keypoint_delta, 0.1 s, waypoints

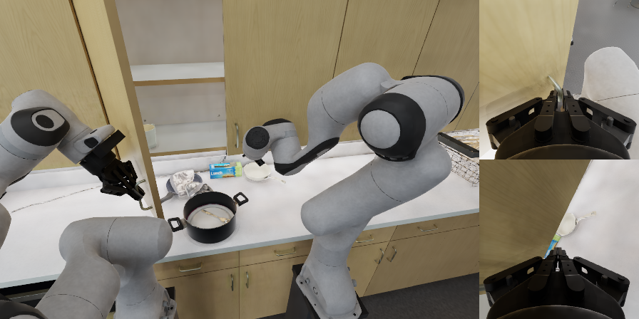R 56 546 902, 1 64 76, 58 62 -53, 1. L -286 443 530, 60 80 -6, -9 -1 -100, 8. Camera 889, 0 53 85, 100 0 0

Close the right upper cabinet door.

R512487514512504496504499499 L498499501504498512502498496
